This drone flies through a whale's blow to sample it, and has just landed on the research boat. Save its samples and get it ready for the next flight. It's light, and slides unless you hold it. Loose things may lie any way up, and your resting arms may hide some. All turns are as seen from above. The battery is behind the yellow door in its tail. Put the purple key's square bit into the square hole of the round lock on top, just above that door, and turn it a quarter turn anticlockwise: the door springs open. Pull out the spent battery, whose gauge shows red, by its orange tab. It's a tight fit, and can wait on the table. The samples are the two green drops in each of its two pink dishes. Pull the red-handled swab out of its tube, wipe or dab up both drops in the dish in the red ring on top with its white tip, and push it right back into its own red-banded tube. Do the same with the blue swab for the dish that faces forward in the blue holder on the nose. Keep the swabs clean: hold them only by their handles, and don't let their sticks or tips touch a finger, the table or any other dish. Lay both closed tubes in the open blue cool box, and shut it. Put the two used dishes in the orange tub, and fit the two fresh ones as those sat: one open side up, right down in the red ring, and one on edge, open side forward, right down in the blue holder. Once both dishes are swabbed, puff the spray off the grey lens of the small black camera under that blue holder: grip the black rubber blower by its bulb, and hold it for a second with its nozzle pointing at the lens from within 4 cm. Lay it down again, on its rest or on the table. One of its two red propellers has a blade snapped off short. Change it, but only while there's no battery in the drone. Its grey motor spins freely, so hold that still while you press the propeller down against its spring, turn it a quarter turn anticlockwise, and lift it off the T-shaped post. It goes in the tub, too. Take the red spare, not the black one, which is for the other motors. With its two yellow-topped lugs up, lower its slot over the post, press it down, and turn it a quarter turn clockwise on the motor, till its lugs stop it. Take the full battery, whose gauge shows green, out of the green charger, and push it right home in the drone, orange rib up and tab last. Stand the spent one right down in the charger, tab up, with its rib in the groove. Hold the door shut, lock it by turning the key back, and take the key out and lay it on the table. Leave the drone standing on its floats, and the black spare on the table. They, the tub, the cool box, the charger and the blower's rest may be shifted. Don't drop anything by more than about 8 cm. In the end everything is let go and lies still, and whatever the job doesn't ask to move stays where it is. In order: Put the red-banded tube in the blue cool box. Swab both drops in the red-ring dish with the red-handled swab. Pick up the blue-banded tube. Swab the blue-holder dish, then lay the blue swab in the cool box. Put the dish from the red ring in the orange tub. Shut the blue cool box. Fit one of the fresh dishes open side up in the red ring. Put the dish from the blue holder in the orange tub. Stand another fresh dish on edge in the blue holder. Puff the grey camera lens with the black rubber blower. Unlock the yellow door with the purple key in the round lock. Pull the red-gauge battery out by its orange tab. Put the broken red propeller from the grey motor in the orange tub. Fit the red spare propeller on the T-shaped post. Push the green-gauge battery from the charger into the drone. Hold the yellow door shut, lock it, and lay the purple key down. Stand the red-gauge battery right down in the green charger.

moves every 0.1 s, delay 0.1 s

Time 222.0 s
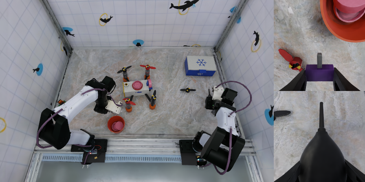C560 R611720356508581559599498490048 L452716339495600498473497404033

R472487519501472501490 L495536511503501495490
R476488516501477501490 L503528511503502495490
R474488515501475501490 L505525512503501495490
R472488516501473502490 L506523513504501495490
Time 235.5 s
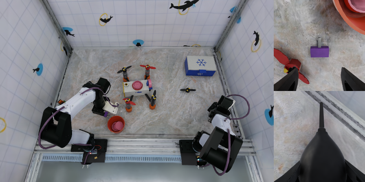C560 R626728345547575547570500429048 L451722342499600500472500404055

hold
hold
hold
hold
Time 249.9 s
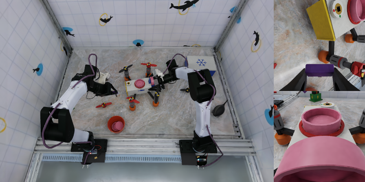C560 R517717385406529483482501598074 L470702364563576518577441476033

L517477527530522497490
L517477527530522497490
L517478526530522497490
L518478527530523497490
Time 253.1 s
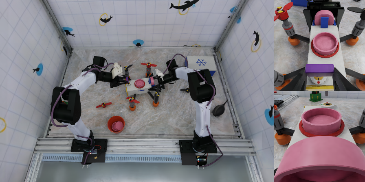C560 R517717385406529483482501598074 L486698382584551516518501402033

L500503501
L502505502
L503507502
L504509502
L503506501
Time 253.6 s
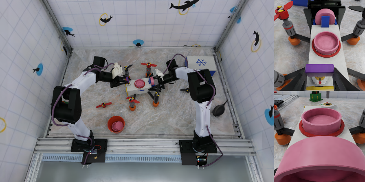C560 R517717385406529483482501598074 L486699382584551517518502402033

L503504501
L502502500
L502501499
L502501499
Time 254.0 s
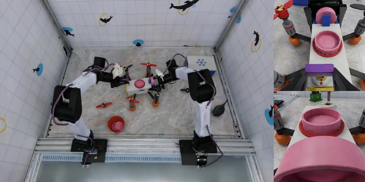C560 R517717385406529483482501598074 L486700383584551517518503402033

L502502499
L502501499
hold
hold
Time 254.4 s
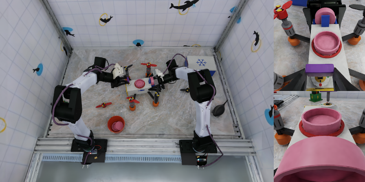C560 R517717385406529483482501598074 L487700383585551516517502402033

hold
hold
hold
hold
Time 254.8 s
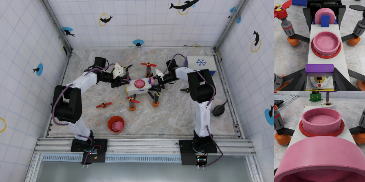C560 R517717385406529483482501598074 L487700382585551516518501402033

hold
hold
hold
hold
L500502500
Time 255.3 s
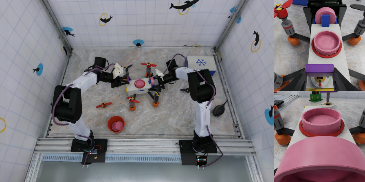C560 R517717384406529483482501598074 L487700383584551516518501402033

L500504500
L500505500
L500505500
L500506501
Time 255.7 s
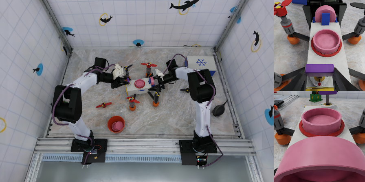C560 R517717384406529483482501598074 L487702382584552516518501402033

L500506501
L500504501
L500503501
hold
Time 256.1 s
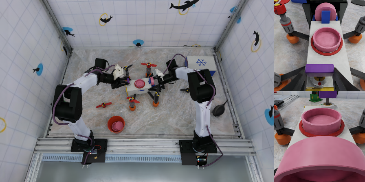C560 R517717384406528483482501598074 L487703382584551516518501402033

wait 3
L500502503502499500490
L500504505504498501490
L500503505504494501490
L500501506504490501490
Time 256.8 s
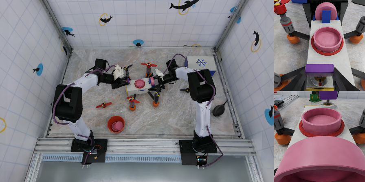C560 R517717385406528483483501598074 L487703383585550517519502402033

L499501505503487502490
L499501505502485503490
L499501505502484503490
L498500505501483503490
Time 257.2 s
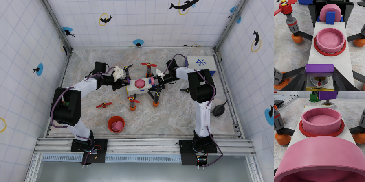C560 R517717385406528483483501598074 L487703383583549526528503404033

L498501506501482503490
L497501506500482503490
L497501506500481502490
L497500505500481502490
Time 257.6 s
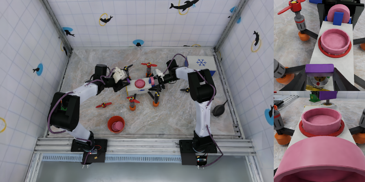C560 R517717385406528483483501598074 L487703383579549537541504409033

L496500505500480502490
L496501505500480502490
L495501505500480501490
L495501504500480501490
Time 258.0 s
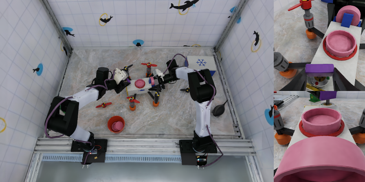C560 R517717385406528483483501598074 L487703382571550550556504417033

L495501504500480501490
L495501503500479501490
L494501503499479501490
L494501503499479501490
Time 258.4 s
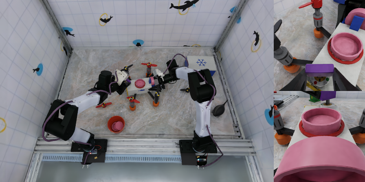C560 R517717385406528483483501599074 L488703382561550562569504428033

L493502503499479501490
L493502502499479501490
L492503502499480501490
L492504501498480501490
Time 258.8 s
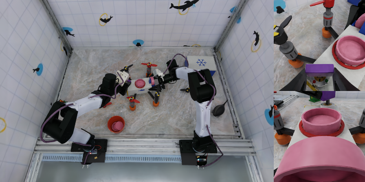C560 R517717385406528483483501599074 L488703383551550570579504439033

L492505501498480501490
L491506500498480501490
L491506500498480502490
L491506500498480502490
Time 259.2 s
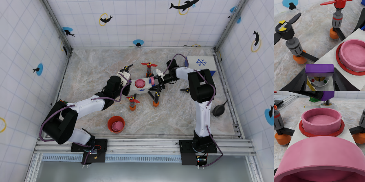C560 R517717385406528483483501599074 L488703382537550578589504455033

L491506500498480502490
L491506500498480502490
L491506500497480503490
L491506499497480503490
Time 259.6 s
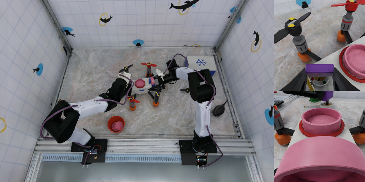C560 R517717385406528483483501598074 L488703382524549584595504470033

L491506499497480503490
L491506498497481503490
L491506498497481504490
L491506498497482504490
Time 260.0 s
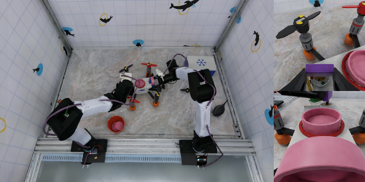C560 R517717385406528483483501598074 L488703382512549586599504484033

L492506497497482504490
L491506497497483504490
L492506497497483504490
L492506496497484503490
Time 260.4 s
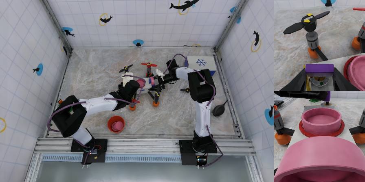C560 R517717385406528483483501598074 L488703382497549587600504502033

L492506496497484504490
L492506496497485504490
L492505496497485504490
L492505496497486504490
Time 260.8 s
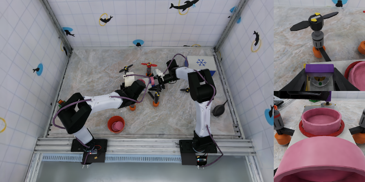C560 R517717385406528483483501598074 L488703382486549586599504514033

L492505495497486504490
L492505495498487503490
L495504497498488501490
L497504498498489499490
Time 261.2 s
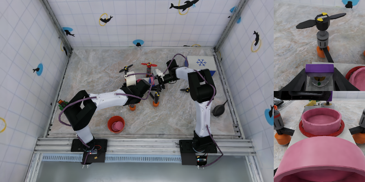C560 R517717385406528483483501598074 L488703383475550583596504526033

L498503499498491499490
L498503499499494500490
L498504499499496500490
L498504499
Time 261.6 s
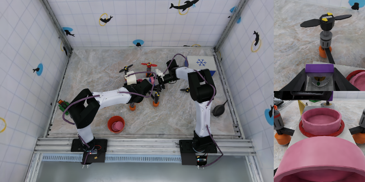C560 R517717385406528483483501598074 L488703383470550581594501534033

L498503499498499502490
L499503499498499502490
L499503499498500502490
L499503499
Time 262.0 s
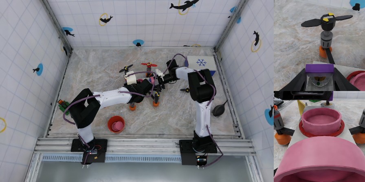C560 R517717385406528483483501598074 L488703383469550581594501535033

L499503499
L499503499
L499503499
L499503499
L499503499
L499503499
L499503499
L499502500499500501522
L499501500500500500522
L499501500500500500520
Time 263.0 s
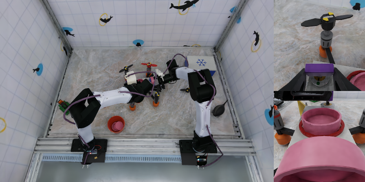C560 R517717384406528483483502598074 L489706382469552580594503534053

L498491501503499500500
R501500502 L500478497505498499500
R501500502 L503471491505498499500
L506464485505498498500
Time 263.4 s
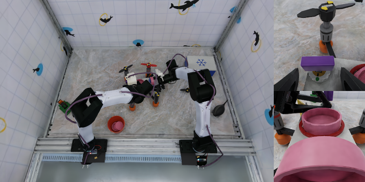C560 R517717384406528483482502598074 L488707381469554578594506534054

L508456483506498497500
R501500502 L498456486506505496500
R501500502 L487458491506512495500
R501500502 L474460494505519494500
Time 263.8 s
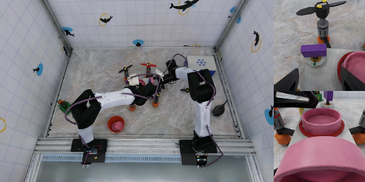C560 R517717384406528482482502598074 L490704375471556578595507530054

R501500502 L473461500505523493500
R501500502 L472468508506525493500
R501500502 L475473510508527494500
R501500502 L481482512509530495493
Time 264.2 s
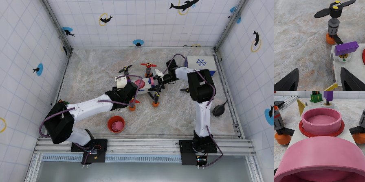C560 R517717384406528482482502598074 L477701372488560579599505511054

R501500502 L487485514510531495493
R501500502 L494486517512532494492
R501500502 L499485518513533494500
R501500502 L504482521515534493494
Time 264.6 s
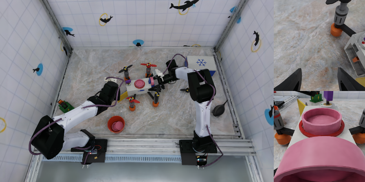C560 R517717384406528482482502598074 L465709373511565575599502484044

R501500502 L507477524517534492500
R501500502 L511475525518535492494
R501500502 L512478525518535492500
R501500502 L513480522518535492494
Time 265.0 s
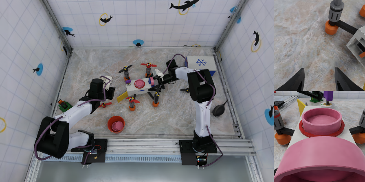C560 R517717384406528482482502598074 L462712377531563571593496462038

L512478521519534492500
L515475519521533491494
L516472519523533491500
L517472515524532491494
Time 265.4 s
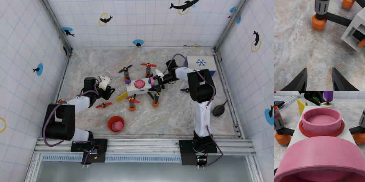C560 R517717384406528482482502598074 L463719380558558557576486436030

L516475512524531491500
L515480506523531491500
L513484503523530491500
L511487499523529490500
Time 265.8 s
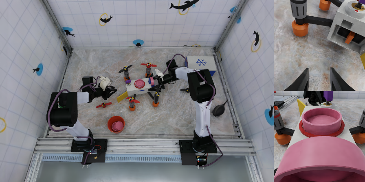C560 R517717384406528482482502598074 L466721379575549544557485420027

L510490495523528489500
L513489493522527488500
L515488492521527488500
L519484497518521490500
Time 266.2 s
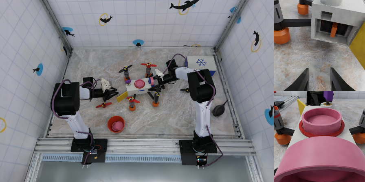C560 R517717384406528482482503598074 L470725376590536526531490405027

L521482500515514492500
L521482500512509494500
L515484502510507495500
L512487504508504496500
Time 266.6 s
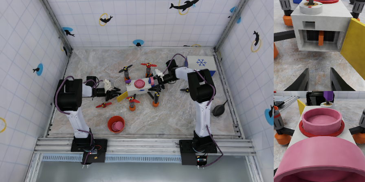C560 R517717384406528482482502598074 L474723376594530518520497402027

L510488505506502497500
L512487506506502497500
L512488505505501498500
L511490505504501498500
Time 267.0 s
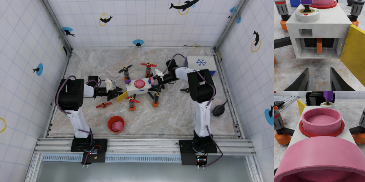C560 R517717384406528482482502598074 L478722376595528517518498402027

L511491505504500498500
L508492505504500499500
L504492505505499499500
L502492506505499500500
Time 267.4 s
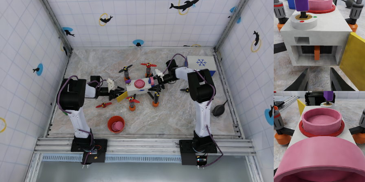C560 R517717384406528482482502598074 L480722376595527516517498402027

L501493505505499500500
L501493505505500500500
L501493505505500500500
L501493505504500500500
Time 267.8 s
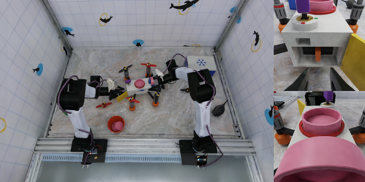C560 R517717384406528482482502598074 L480722377595526517518498402027

L501494504504500500500
L501494503503500500500
L501495503
L501496502
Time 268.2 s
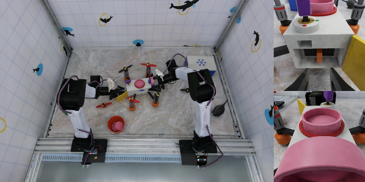C560 R517717384406528482482502598074 L480721377595526517518500402027

L500496502
L500496502
L500496501
L500496501
L500496501
L500497501
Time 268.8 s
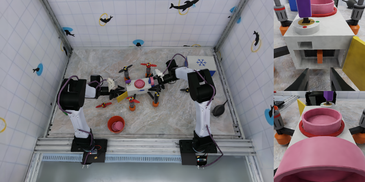C560 R517717384406528482482502598074 L480721377595526517518501402027

L500498501
hold
hold
L504499501
L508499502
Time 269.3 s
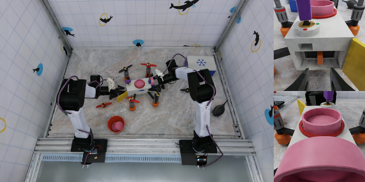C560 R517717384406528482482502598074 L480721377595526517518501402027

L508499502
L508499502
L507500503
L507501502
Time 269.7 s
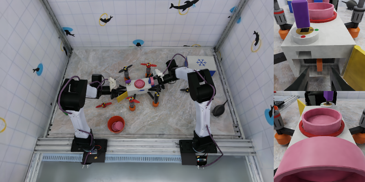C560 R517717384406528482482502598074 L483720378595526517517502401027

L507502502
L507503502
L507504501
L505504501
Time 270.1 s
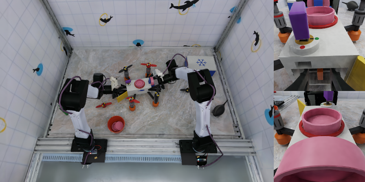C560 R517717384406528482482502598074 L485719378595525517517502401027

L502506500
L501505500
L501505499
L501505499
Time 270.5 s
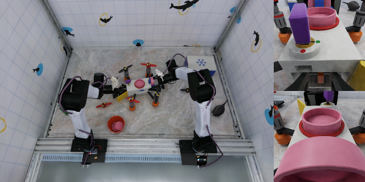C560 R517717384406528482482502598074 L486719379595526518518502402027

L501505499
L501505499
L501505498
L501505498
L501505497
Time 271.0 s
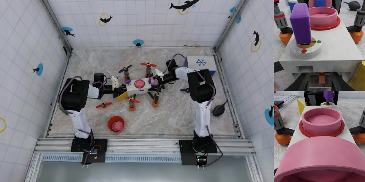C560 R517717384406528483482502598074 L486719379595526518518503402027

L501504497
L500504497
L500503497
L499503497
